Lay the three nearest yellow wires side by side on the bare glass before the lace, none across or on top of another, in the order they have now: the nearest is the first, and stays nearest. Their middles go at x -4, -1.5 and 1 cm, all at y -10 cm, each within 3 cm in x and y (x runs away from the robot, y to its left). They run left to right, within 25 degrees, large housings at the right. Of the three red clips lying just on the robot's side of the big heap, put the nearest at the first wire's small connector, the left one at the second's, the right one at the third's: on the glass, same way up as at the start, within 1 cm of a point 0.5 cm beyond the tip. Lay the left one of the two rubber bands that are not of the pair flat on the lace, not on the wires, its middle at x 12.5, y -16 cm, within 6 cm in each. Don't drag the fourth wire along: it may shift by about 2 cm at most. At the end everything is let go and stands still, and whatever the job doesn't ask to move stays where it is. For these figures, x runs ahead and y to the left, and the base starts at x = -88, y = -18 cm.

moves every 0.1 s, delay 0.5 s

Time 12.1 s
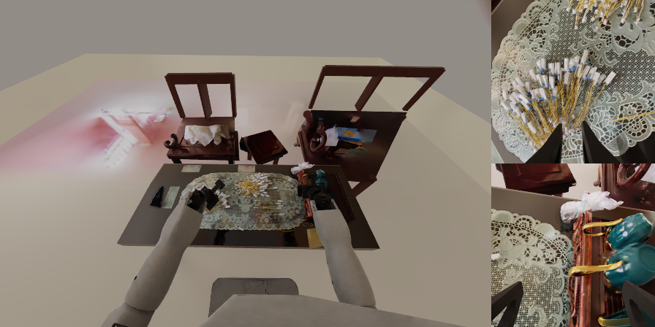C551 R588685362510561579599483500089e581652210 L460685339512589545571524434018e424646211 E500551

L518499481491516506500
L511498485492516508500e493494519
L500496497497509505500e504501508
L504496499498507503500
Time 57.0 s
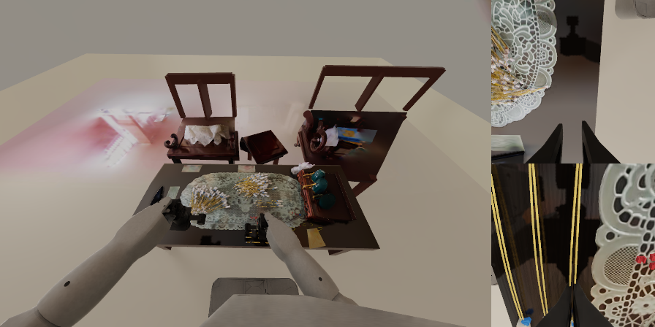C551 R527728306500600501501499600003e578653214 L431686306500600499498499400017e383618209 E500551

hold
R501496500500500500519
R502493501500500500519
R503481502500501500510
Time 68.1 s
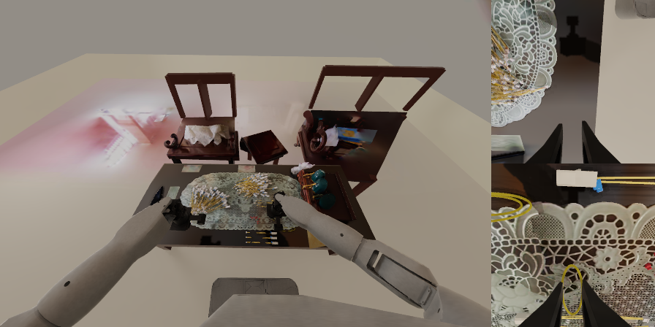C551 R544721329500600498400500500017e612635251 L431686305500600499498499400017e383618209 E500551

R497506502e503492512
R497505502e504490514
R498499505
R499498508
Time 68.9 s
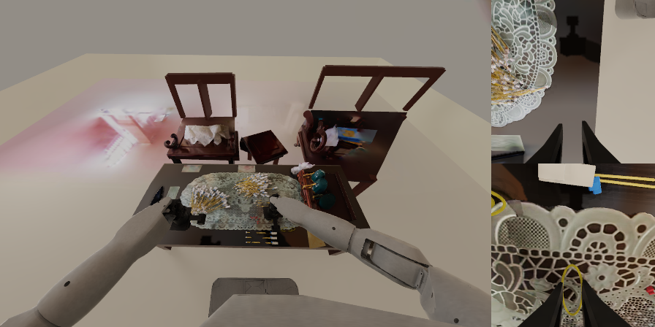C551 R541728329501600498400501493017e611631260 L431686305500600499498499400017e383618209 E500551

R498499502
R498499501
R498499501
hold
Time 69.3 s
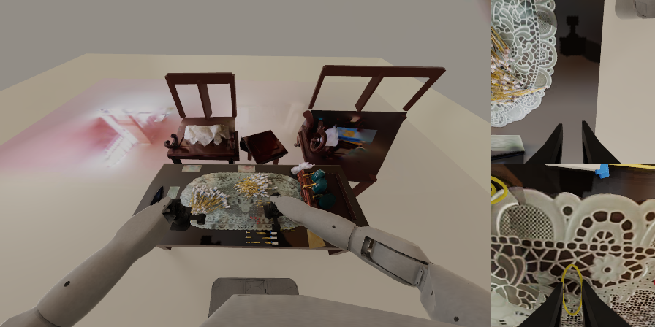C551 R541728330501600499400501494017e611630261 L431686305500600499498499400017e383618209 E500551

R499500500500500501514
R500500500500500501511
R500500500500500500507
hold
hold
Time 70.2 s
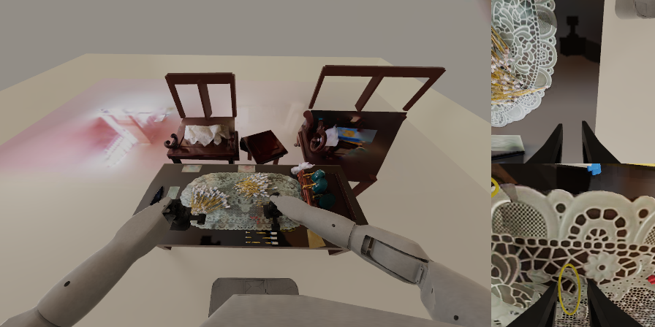C551 R540728331499600498400499494027e612630262 L431686305500600499498499400017e383618209 E500551

R496476498500501500487e512489507
R483480493501502501493e505493507
R475486490
R474492487500501500500
R469497481499501501500
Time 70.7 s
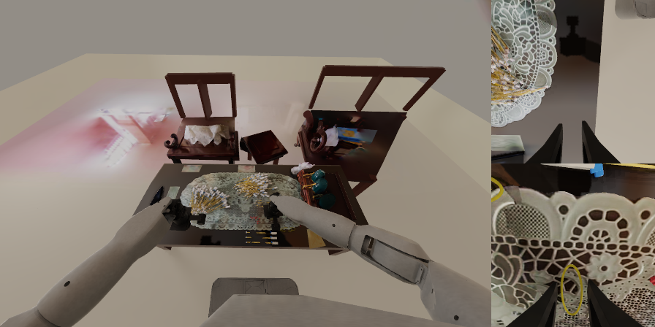C551 R541727330500600498400500494024e612629262 L431686305500600499498499400017e383618209 E500551

R470501480
R475502483499501501500
R480501486
R488500492
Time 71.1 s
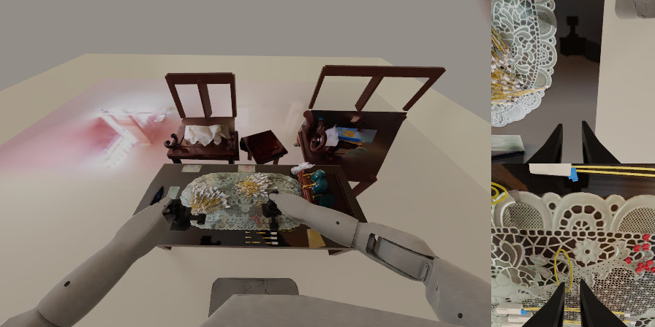C551 R537720329501600500400501498014e614628264 L431686305500600499498499400017e383618209 E500551

R492504495
R494508496
R493509495
R494509495
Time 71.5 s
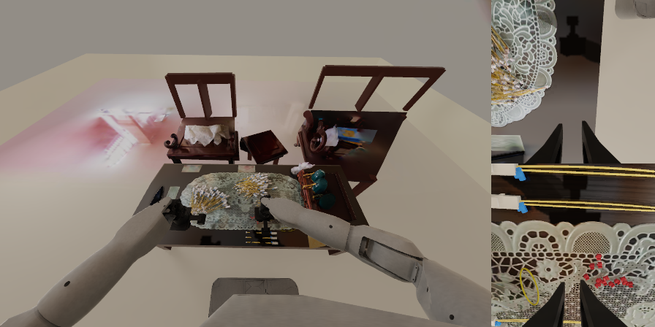C551 R527720323500600499400500500014e609630263 L431686305500600499498499400017e383618209 E500551

R495508495
R496505497
R497506498
R497507498
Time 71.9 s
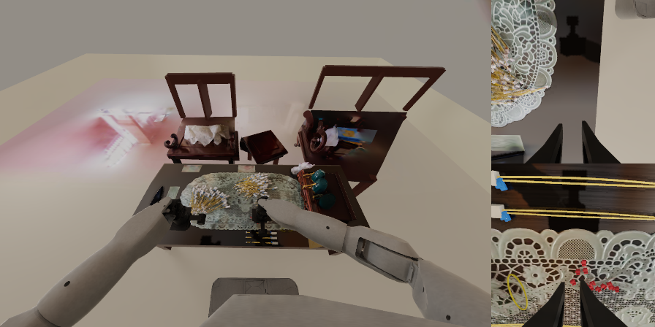C551 R523721321500600499400500500014e607632263 L431686305500600499498499400017e383618209 E500551

R498506498
R498503497
R498501498
R498501499
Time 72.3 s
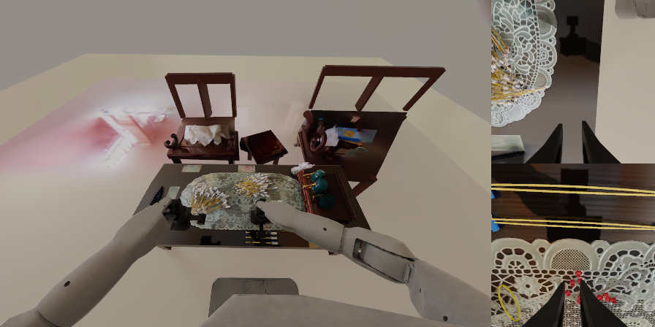C551 R522723320500600498400500500014e605633262 L431686305500600499498499400017e383618209 E500551

hold
hold
hold
hold
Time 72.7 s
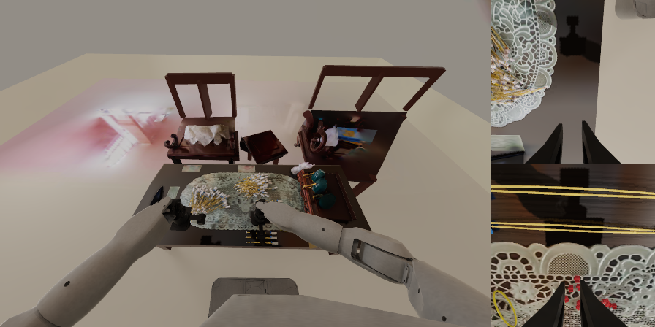C551 R522725320500600498400500500014e605633262 L431686305500600499498499400017e383618209 E500551

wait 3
R500503499
R499505499
R499505499
R499505499
R499506500
R500505500
R500503499
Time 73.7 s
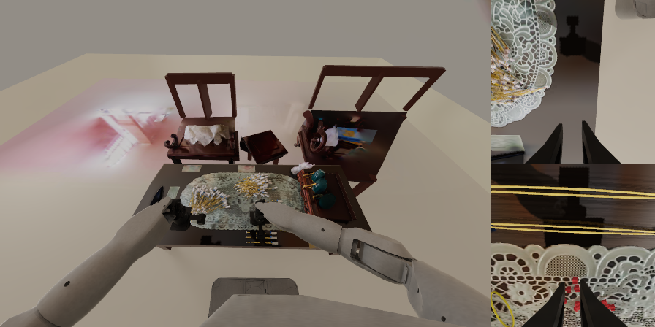C551 R521725320499600499400499499014e604633262 L431686305500600499498499400017e383618209 E500551

hold
hold
hold
hold
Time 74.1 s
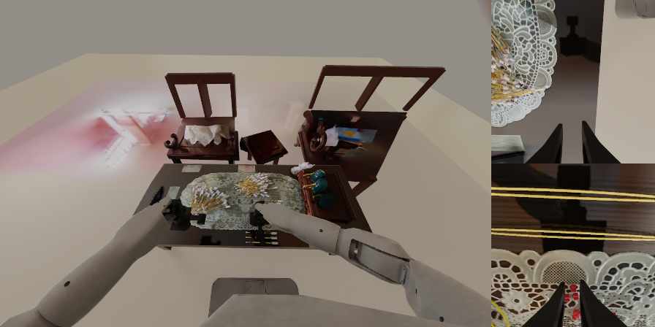C551 R521728319499600499400499499014e603634262 L431686305500600499498499400017e383618209 E500551

R500501500500500500491
R500501500500500500491
R498501499
R497501499
R497501499
R496500499
R498496499
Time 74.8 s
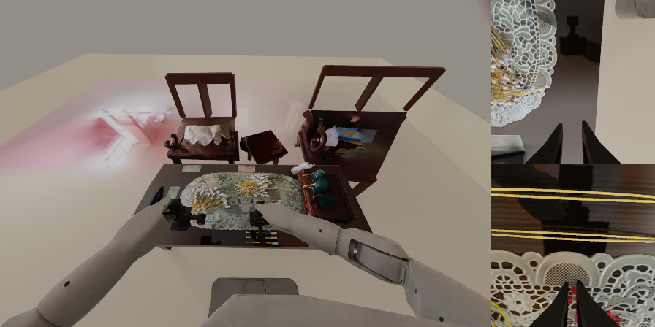C551 R522728319501600499400501499005e603634262 L431686305500600499498499400017e383618209 E500551

R499492499
R493484492
R486476485
R490483489
R498493497
R504498502
R506499503
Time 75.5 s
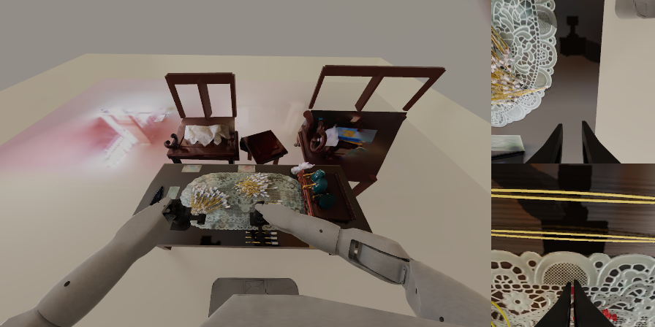C551 R521727319500600499400500499003e603634262 L431686305500600499498499400017e383618209 E500551

R503500501
R501500501
hold
hold
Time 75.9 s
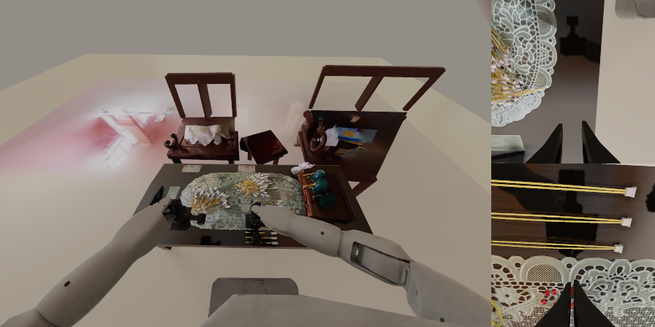C551 R515721314498600499400498498003e604634261 L431686305500600499498499400017e383618209 E500551

R495499495500506500500
R490499490500511500500
R489501486500515500500
R486501484500517501500
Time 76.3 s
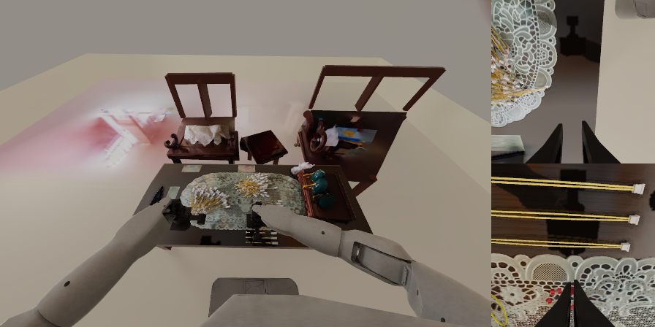C551 R517721315499600499400499499003e604634261 L431686305500600499498499400017e383618209 E500551

R486501484499518502500
R488501487499519501500
R491500490500519500500
R489500489500519501500
R488501487499518501500
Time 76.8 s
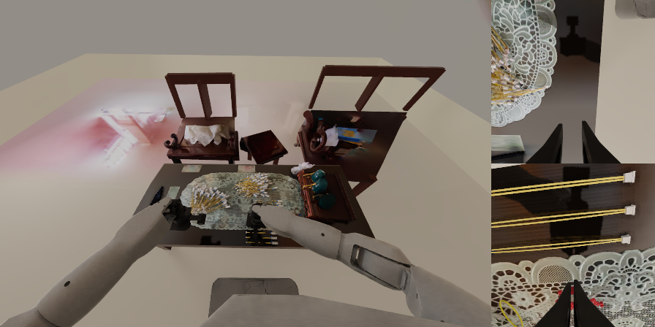C551 R516721314501600500402501518003e603636258 L431686305500600499498499400017e383618209 E500551

R489501487499518501500
R489500488500519501500
R489500488500519500500
R489501487500519500500
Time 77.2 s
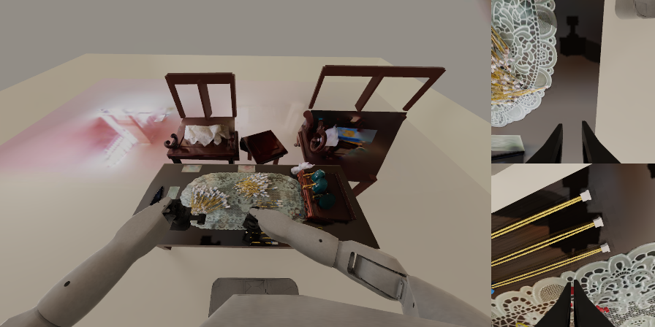C551 R514721310500600500409500542003e600639253 L431686305500600499498499400017e383618209 E500551

R488500488500518501500
R489500489500518501500
R490500489500519500500
R490500489500519500500
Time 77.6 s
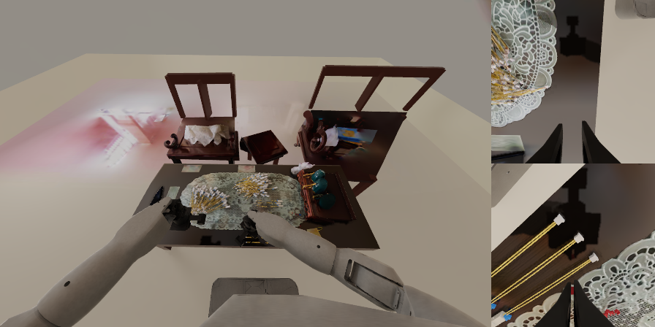C551 R510721306500600500427500568003e596643247 L431686305500600499498499400017e383618209 E500551

R489500488500519501500
R489501489500519501500
R490502489500519500500
R491505490500511500500
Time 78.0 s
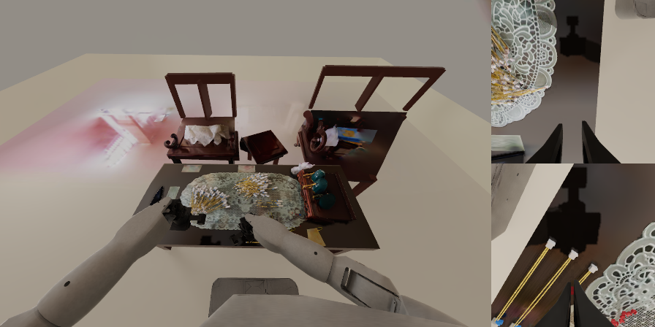C551 R506721302500600501449499586003e592646241 L431686305500600499498499400017e383618209 E500551

R492507491500504501500e483507478
R495506494e483506478
R494508490499502500500
R492508489
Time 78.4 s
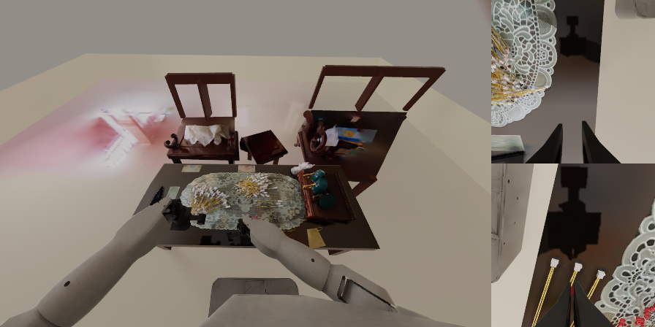C551 R503722299500600501475499597003e587649235 L431686305500600499498499400017e383618209 E500551

R495507494
R498506498e487503484
R499504499e488503485
R496502494
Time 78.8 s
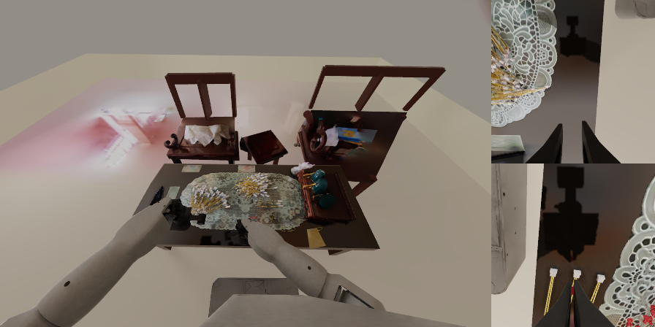C551 R502722299499600503484497599003e582651229 L431686305500600499498499400017e383618209 E500551

R495501493
R498500498
hold
hold
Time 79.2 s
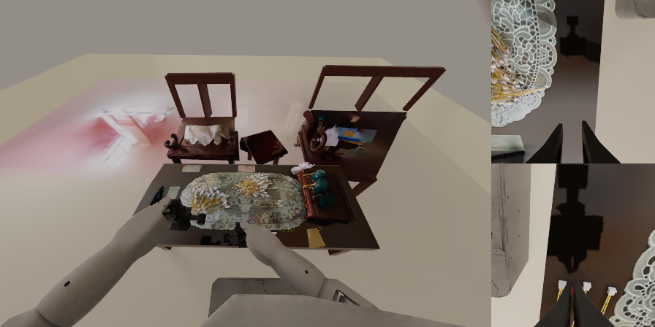C551 R501725297500600502484498599003e579652225 L431686306500600499498499400017e383618209 E500551

R497502499
R496505498
R497505498
R498505498e488502487
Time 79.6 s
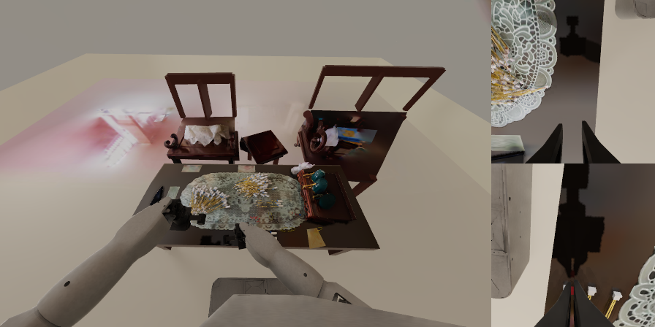C551 R500726295500600501484499599003e578652223 L431686306500600499498499400017e383618209 E500551

R499505499e486502486
R497504495
R496503494
R499502498
hold
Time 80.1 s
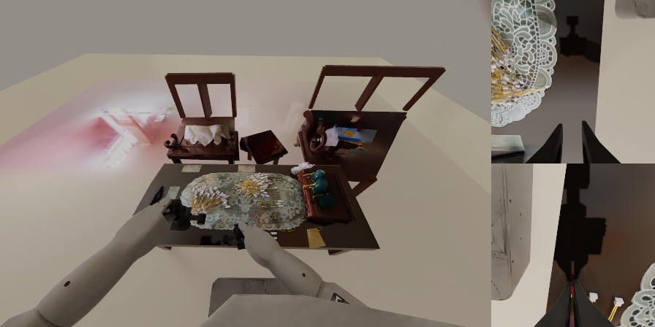C551 R499727295500600501484499599003e576652223 L431686306500600499498499400017e383618209 E500551

hold
hold
R500500500500500500517
R500500500500500500517
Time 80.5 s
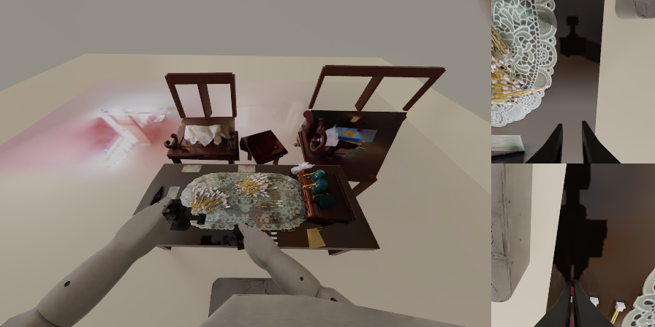C551 R499728294500600501484499599003e573653220 L431686306500600499498499400017e383618209 E500551

R500500500500500500511
hold
hold
hold
hold
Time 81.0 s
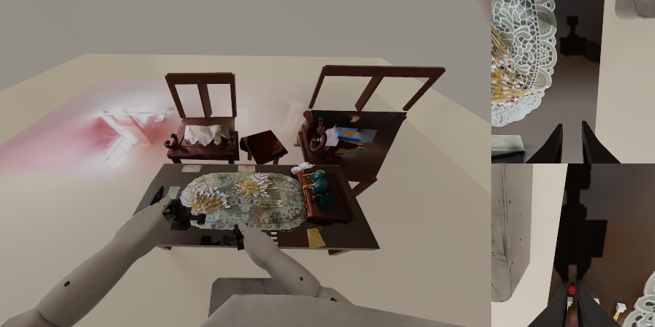C551 R499728294500600501484499599013e573653220 L431686306500600499498499400017e383618209 E500551

R501496501
R502493502
R504484504
R506476507e503500497
R515481518501500500495e505500502
R521489527501500500495
R519494523
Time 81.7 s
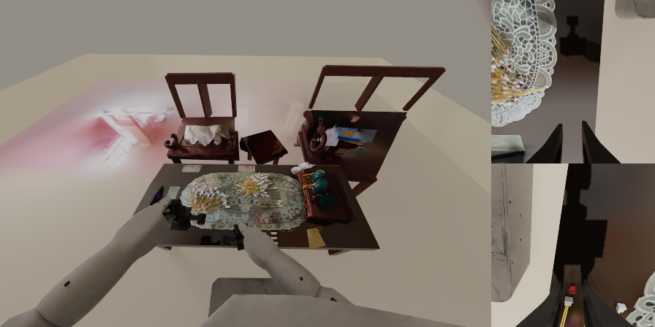C551 R499728294500600501484499599019e573653220 L431686306500600499498499400017e383618209 E500551

R522497527
R524497530
R524497531
R523498530
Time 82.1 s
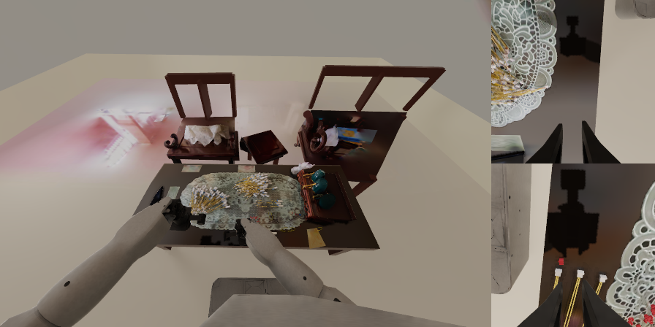C551 R501720298499600501484499599016e574652220 L431686306500600499498499400017e383618209 E500551

R520500526501499500500
R516500521
R514500517
R509499511e508497511
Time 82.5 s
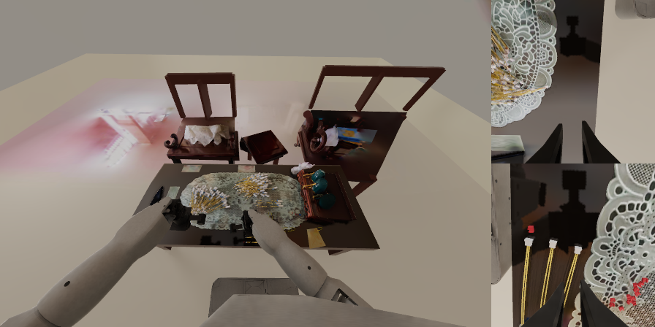C551 R509719308499600500483499599014e577652226 L431686306500600499498499400017e383618209 E500551

R504503508e506497510
R504507508
R503508507
R501507505
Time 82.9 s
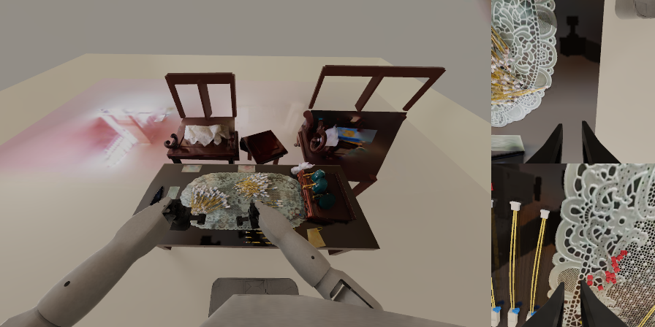C551 R516719316499600500482499598014e579651231 L431686306500600499498499400017e383618209 E500551

R501506505
R499502505
R498503504
R498504504
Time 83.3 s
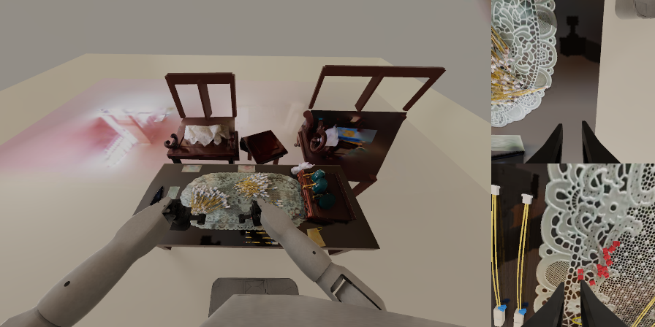C551 R519721319499600501482499598014e581650234 L431686306500600499498499400017e383618209 E500551

R499503503
R499500502
R499499502
R499499502
